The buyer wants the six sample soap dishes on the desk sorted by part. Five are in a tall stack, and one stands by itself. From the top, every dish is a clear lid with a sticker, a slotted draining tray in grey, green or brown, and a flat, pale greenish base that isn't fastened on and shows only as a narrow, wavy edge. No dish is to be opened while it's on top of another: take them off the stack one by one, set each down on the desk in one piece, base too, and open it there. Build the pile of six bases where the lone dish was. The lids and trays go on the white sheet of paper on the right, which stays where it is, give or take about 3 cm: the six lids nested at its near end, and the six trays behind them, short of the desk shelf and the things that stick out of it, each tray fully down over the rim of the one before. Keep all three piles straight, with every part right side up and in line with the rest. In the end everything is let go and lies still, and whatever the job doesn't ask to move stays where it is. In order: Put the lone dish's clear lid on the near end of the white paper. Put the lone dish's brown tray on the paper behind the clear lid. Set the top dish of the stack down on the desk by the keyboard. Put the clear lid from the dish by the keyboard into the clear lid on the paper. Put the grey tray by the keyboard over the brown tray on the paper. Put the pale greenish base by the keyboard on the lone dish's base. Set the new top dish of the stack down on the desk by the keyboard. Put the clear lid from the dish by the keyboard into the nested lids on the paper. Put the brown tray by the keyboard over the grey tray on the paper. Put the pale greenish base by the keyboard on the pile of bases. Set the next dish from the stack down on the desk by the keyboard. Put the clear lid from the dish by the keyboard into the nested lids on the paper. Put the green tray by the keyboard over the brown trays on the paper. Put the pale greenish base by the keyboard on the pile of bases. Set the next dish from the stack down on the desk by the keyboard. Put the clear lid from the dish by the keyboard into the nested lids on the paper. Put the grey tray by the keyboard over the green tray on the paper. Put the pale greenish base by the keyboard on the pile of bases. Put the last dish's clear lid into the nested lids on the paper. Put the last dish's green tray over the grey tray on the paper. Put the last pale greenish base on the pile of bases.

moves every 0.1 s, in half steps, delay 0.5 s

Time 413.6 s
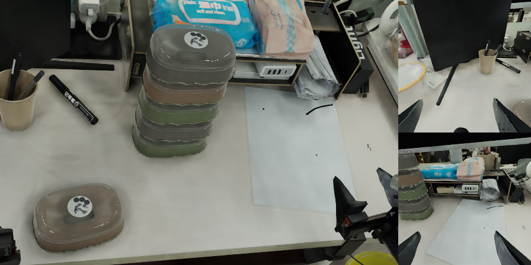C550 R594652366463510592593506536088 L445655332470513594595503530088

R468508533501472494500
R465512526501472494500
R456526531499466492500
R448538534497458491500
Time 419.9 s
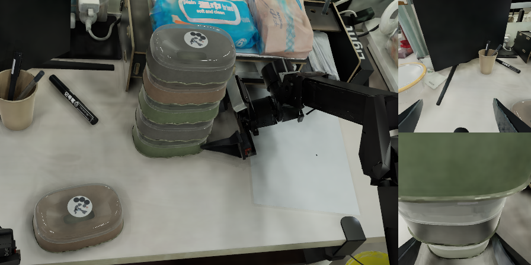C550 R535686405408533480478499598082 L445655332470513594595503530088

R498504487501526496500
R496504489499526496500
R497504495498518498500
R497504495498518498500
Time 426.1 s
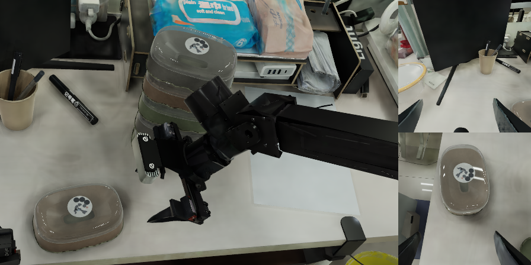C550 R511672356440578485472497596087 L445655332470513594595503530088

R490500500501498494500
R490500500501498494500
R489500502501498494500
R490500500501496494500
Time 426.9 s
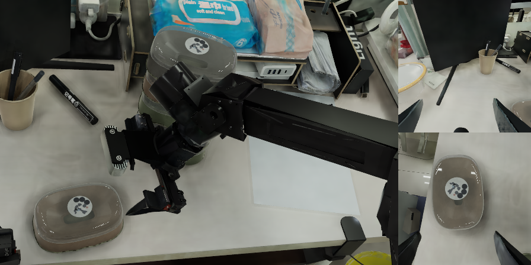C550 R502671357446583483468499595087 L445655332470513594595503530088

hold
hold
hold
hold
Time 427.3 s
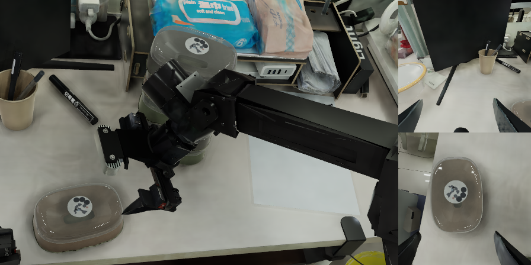C550 R501671357448584483467499594087 L445655332470513594595503530088

R496520497500498500500
R494538497500496500500
R491556494500494500500
R487560494500494500500
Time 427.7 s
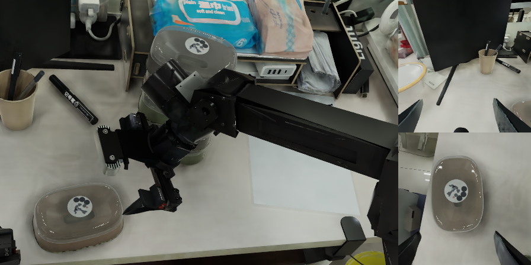C550 R501671357449584483467499595087 L445655332470513594595503530088

R479536492
R473514491
R481498495
R490498500
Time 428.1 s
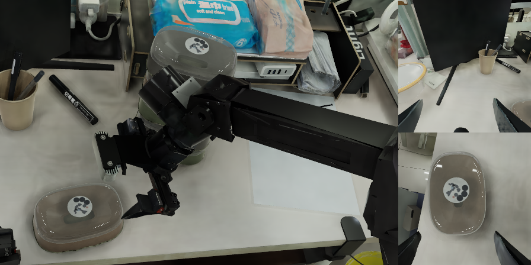C550 R501675357450585482466500594087 L445655332470513594595503530088

hold
R499500504
R499498504502502502487
R499498504502502502487
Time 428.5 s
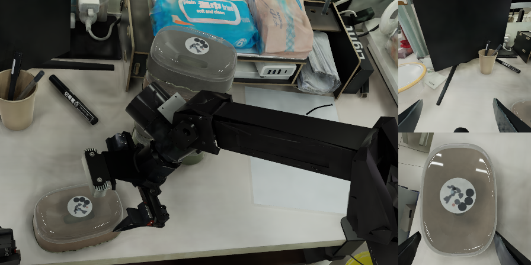C550 R498682355451585481463500593087 L445655332470513594595503530088

R500500502500502502490
R500498502500500500491
R502498502500500500491
R502494500
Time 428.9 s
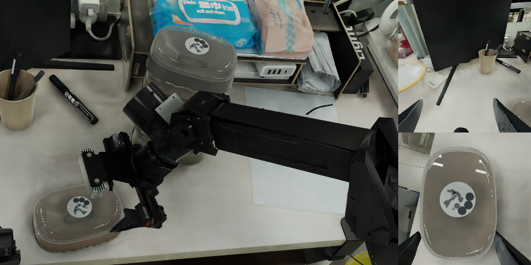C550 R497682355450585481463500593086 L445655332470513594595503530088

R500490500
R500480498
R500472498
R514466498
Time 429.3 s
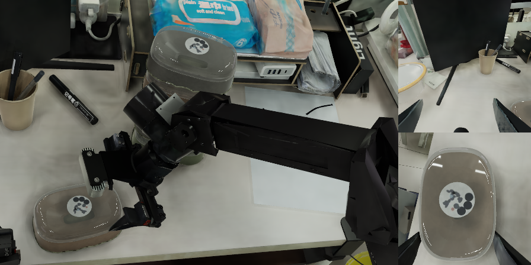C550 R497682355450584481464499593085 L445655332470513594595503530088

R529462499500502502490
R553476499500504500490
R569494498500506500490
R569500500
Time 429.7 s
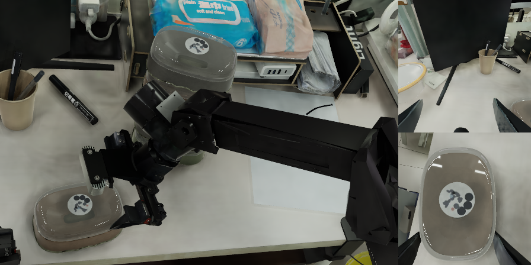C550 R497680355450585481464500593085 L445655332470513594595503530088

R566498503501506504490
R566498503501506504490
R569498500499504504490
R543496499
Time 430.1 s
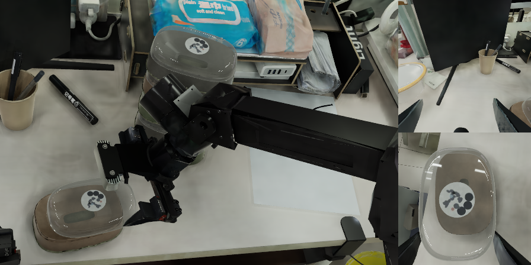C550 R506676354451585482467500594085 L445655332470513594595503530088

R543496499499502504490
R555498497
R569498500499504504490
R546498502
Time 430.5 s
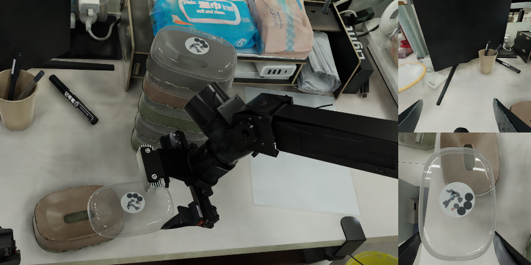C550 R519677356450585486472500596085 L445655332470513594595503530088

R544498503499502504490
R554500505499502504490
R570502508497504504490
R546500504
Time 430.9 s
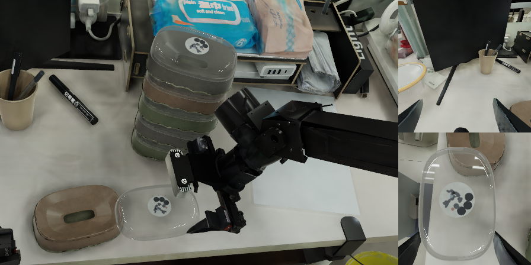C550 R530678356450585487475500597085 L445655332470513594595503530088

R546500504498500502490
R554500505497502504490
R571502512498504502490
R546500506
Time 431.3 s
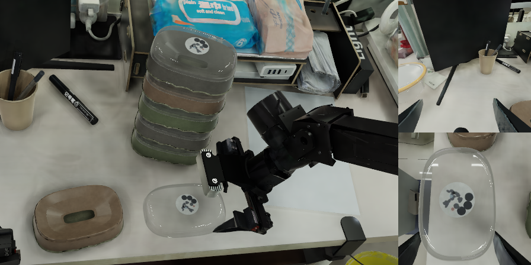C550 R542678358449585490479499598085 L445655332470513594595503530088

R543500507497500504490
R553502511497502504490
R570502520498506502490
R545500510
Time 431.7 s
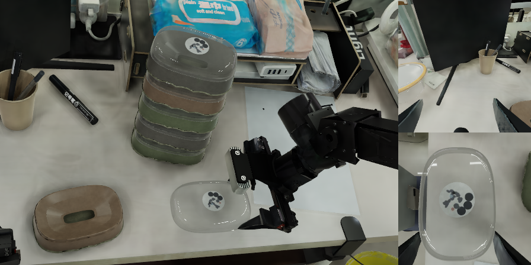C550 R553679361448585493483498599085 L445655332470513594595503530088

R541500511497500504490
R548500518497500506490
R564502527495504503490
R540502515
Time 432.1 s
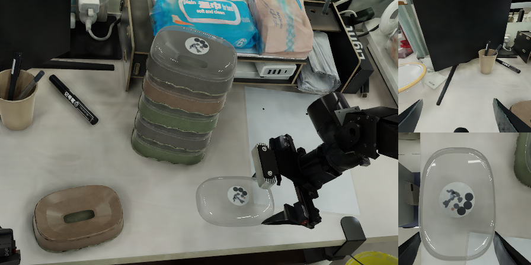C550 R564679365448585495487498599085 L445655332470513594595503530088

R538502515497500504490
R547502520497502504490
R564504527497506504490
R540502515
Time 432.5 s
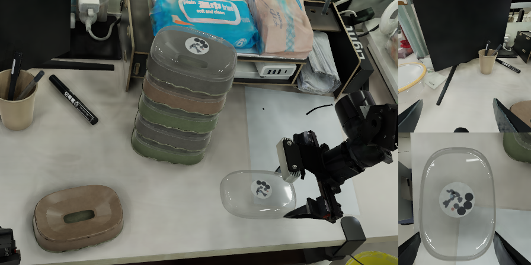C550 R576680371448586497491498600085 L445655332470513594595503530088

R534504512497500506490
R536506516497500506490
R540508517495502503490
R532506512497502504490
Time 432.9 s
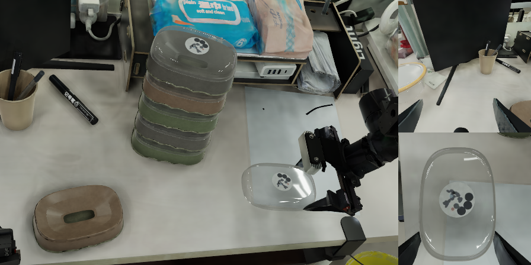C550 R585680375448586499494498600085 L445655332470513594595503530088

R521504506
R514508502
R508510501495500503490
R506510501
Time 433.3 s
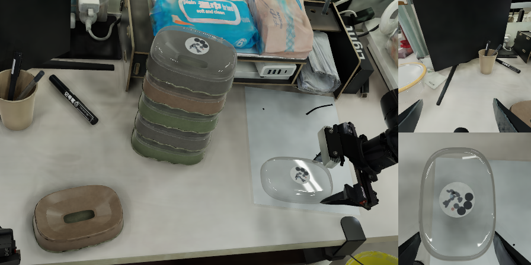C550 R595682381448585502498497600085 L445655332470513594595503530088

R506510501
R506510499
R506510499
R508510501499500504490
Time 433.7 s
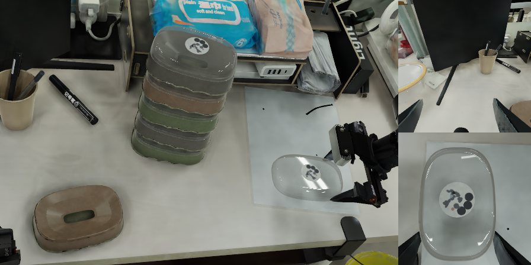C550 R599683382448586502498497600084 L445655332470513594595503530088

R502506500
hold
R495500495
R493502495
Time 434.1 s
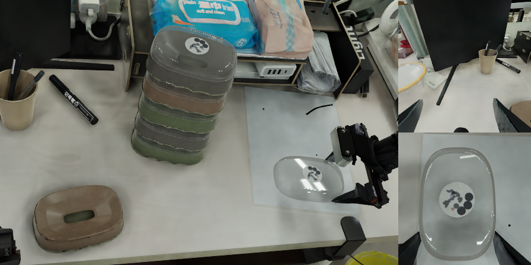C550 R601685383448585501499498600084 L445655332470513594595503530088

R493502495
R495500495
R497498495
hold
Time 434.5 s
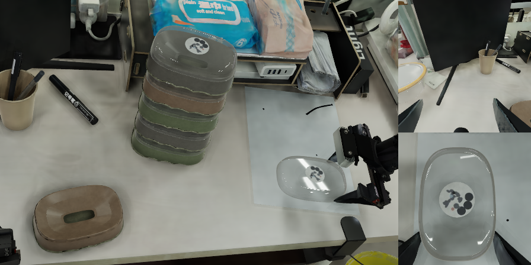C550 R602686384448586503499497600084 L445655332470513594595503530088

hold
hold
hold
R498506498
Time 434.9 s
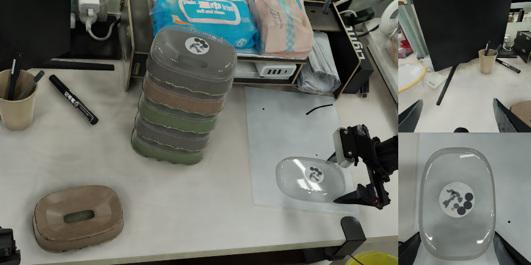C550 R602686384447585502499497600084 L445655332470513594595503530088

R499510496
R501514496
R501516496
R500512498
R500506500500500500514
R502502502500500500505
R502500502
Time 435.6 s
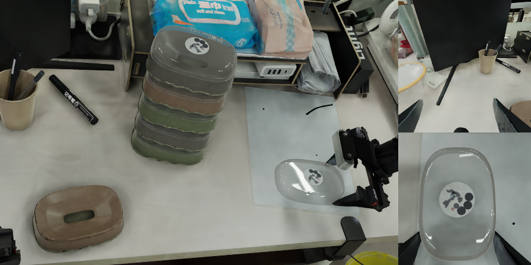C550 R602687382447584501499498600084 L445655332470513594595503530088

hold
hold
hold
hold
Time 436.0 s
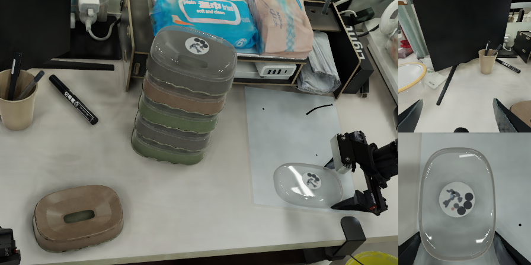C550 R601689382446584501499499600086 L445655332470513594595503530088

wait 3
R508482499
R516464499
R507460495502500498500
R491464490
R462476483505496497500
R439486475505494497500
R437492477507496495500
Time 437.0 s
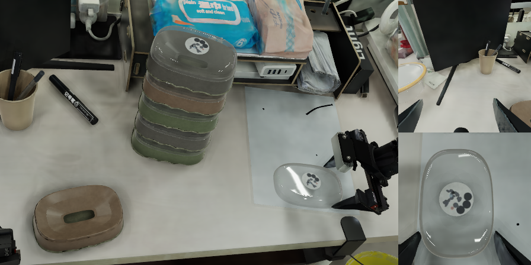C550 R602687382446584500499499600087 L445655332470513594595503530088

R440494482509498495493
R438494483511498496493
R432494482511498496500
R451496488509500495500
